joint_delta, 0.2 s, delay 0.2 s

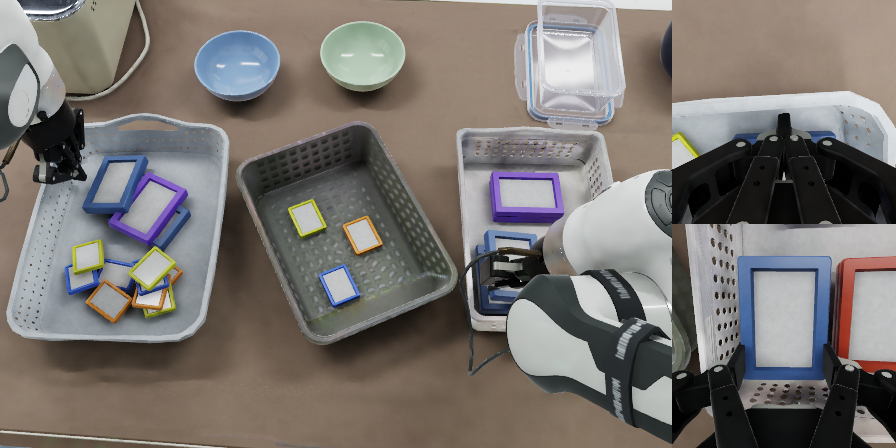R joints 9 -19 20 -161 24 157 7, 379 -204 54, 22 16 -96, 5 -99 -15, 66. L joints -10 4 8 -132 -1 137 -84, 516 423 39, 0 0 -100, 100 -8 0, 0. Camera 11 -2 858, 48 4 -88, 8 -100 -1

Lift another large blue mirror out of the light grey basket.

R502512503499503514499484 L503506496501499506498501
